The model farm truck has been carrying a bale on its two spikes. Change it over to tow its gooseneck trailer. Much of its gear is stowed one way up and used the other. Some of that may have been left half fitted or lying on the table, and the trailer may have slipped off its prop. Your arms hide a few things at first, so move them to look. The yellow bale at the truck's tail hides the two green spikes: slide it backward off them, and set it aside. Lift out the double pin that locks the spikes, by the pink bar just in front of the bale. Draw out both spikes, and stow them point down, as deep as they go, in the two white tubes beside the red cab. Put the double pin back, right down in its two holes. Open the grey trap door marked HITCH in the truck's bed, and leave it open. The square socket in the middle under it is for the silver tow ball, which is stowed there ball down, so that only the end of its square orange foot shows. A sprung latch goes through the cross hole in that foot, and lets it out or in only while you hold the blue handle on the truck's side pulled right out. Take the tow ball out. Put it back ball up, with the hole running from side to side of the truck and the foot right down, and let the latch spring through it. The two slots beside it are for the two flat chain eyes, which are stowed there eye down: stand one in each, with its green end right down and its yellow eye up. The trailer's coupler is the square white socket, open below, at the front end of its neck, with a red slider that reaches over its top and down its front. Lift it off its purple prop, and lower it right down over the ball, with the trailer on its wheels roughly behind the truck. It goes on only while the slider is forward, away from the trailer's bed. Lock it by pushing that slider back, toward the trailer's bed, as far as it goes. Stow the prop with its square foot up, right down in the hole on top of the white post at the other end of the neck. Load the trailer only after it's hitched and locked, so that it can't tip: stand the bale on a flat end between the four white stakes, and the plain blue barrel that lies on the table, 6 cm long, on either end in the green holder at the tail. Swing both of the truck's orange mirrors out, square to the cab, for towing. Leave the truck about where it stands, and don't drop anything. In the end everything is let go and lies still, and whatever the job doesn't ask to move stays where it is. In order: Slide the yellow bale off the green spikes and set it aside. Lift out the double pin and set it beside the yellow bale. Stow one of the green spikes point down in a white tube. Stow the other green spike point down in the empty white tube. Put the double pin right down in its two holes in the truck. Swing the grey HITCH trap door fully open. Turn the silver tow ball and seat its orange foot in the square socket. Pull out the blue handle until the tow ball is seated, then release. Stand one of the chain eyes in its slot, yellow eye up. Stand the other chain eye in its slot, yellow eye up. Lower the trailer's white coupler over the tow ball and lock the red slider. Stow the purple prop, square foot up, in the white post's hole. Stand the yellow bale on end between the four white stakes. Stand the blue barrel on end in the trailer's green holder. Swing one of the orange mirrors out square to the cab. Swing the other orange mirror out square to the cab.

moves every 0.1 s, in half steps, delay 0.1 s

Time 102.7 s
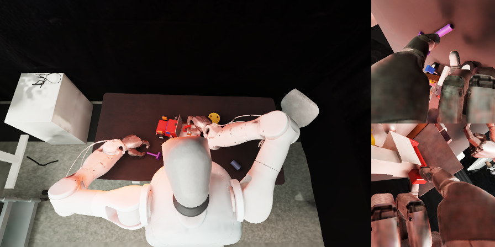C567 R500770358445583507488500401009e585680319 L434802331541590485534500594026e379715260

R500502497502506504493
hold
hold
hold
hold
R498512496499496494493
